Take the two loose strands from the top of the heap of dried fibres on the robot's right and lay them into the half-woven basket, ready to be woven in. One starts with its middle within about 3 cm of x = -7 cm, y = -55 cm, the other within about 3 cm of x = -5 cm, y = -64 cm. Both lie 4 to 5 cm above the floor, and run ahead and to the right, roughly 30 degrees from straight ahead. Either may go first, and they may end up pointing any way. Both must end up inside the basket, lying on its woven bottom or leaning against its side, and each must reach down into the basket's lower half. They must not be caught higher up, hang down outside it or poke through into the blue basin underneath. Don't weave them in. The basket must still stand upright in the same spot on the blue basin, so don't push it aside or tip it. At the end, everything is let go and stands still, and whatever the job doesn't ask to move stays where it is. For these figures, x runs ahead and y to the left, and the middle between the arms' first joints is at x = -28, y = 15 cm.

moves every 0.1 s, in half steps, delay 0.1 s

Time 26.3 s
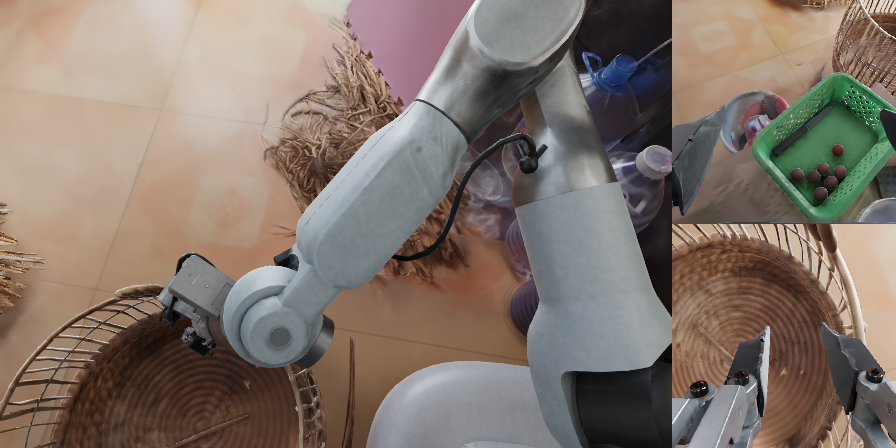C569 R443670275446583511544518588032e546583329 L461618061435559547559501581093e587605062

R544494554494516510500
R529496533496510506500
R527508533496508506500
R534516545496510510500
R546524552494512510500
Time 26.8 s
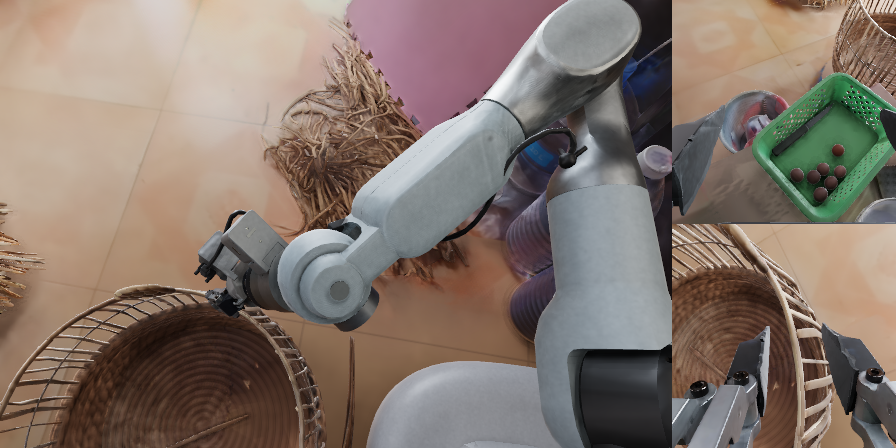C569 R451669289440578515552525582032e568597332 L461618061435559547559501581093e587605062

R531516529496508506500
R529524527496506506500
R532532539496506508500
R544544546494508506500
R529528527496506504500
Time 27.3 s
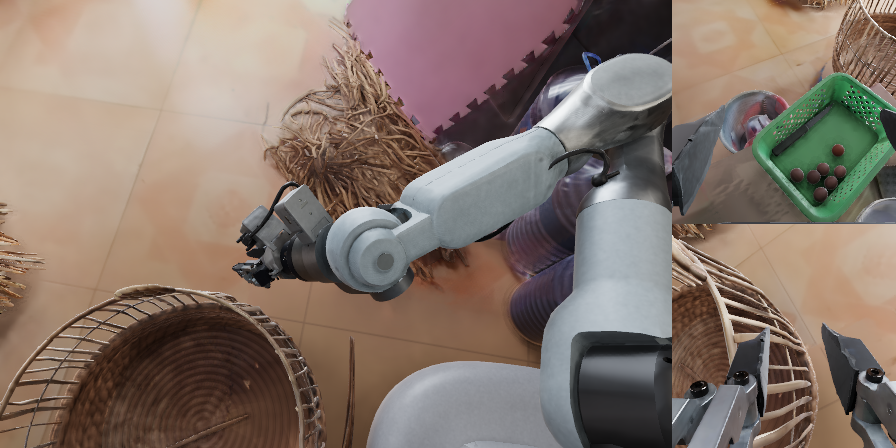C569 R460675300435574517556531577032e590614327 L461618061435559547559501581093e587605062

R529532527496506506500
R531538535496504508500
R542554542494506506500
R527536529496504504500
R531540529496504502500
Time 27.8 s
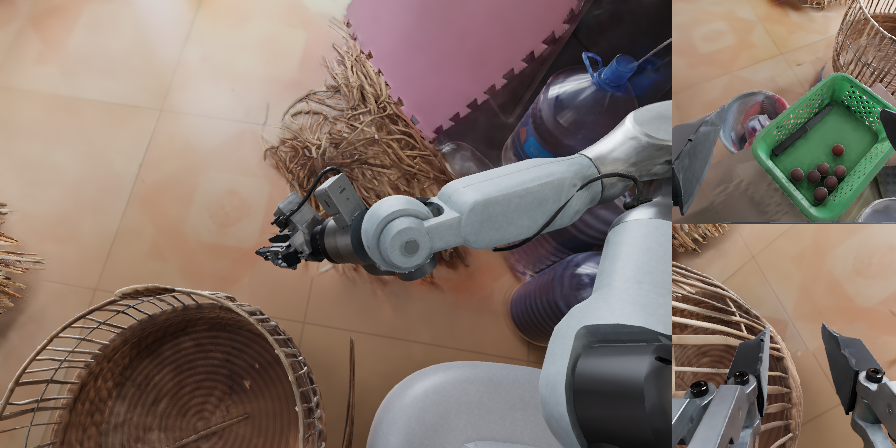C569 R467684309431571517557537574032e607622317 L461618061435559547559501581093e587605062

R531542535498504506500
R540554544496506504500
R529538529
R529538531498504502500
R531544535498504504500
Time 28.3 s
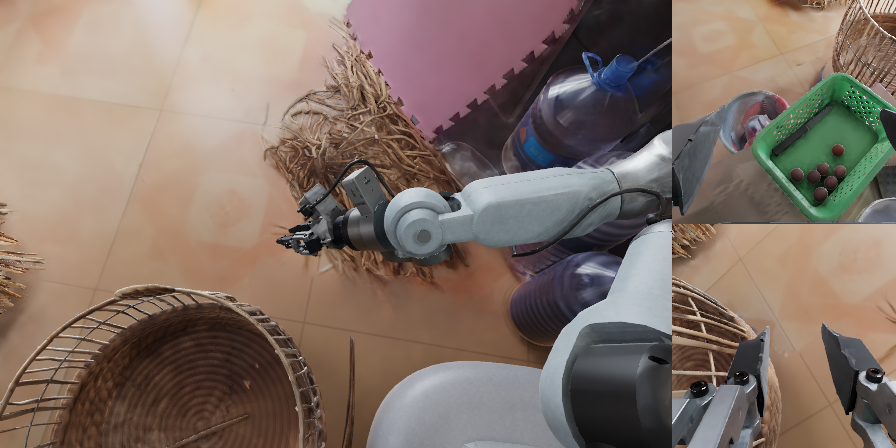C569 R474693317429568518557541571032e617624310 L461618061435559547559501581093e587605062

R540558544496506502500
R529540531
R529540531
R531544535500502502500
R540556546e517508481
